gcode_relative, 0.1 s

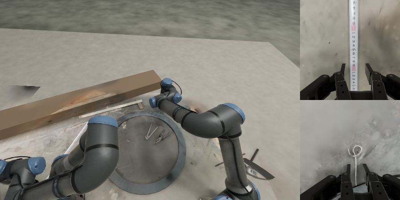R 706 -139 27, 0 0 -100, -70 -71 0, 24. L 84 589 51, 0 0 -100, -26 -97 0, 40. Camera -44 -27 977, 66 0 -75, 4 -100 3

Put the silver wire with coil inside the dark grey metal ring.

T1 G91 G1 X0.1 Y0.1 Z-0.8 A0.0 B0.0 C0.0 S25.5
T2 G91 G1 X0.0 Y0.0 Z0.0 A0.0 B0.0 C0.0 S40.0
